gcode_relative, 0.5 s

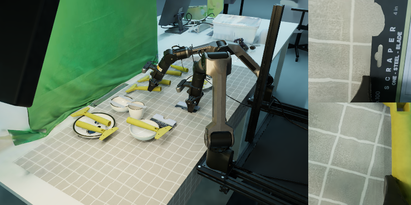R 515 -14 35, 44 12 -89, 29 -96 1, 27. L 246 7 16, 10 -2 -99, 8 -100 3, 64. Camera -250 1087 746, 48 -71 -52, -83 -56 0

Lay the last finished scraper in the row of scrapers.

T1 G91 G1 X3.7 Y-0.2 Z-15.0 A0.7 B-0.5 C-4.8 S14.9
T2 G91 G1 X-1.0 Y1.0 Z-1.4 A0.5 B0.3 C0.0 S57.5
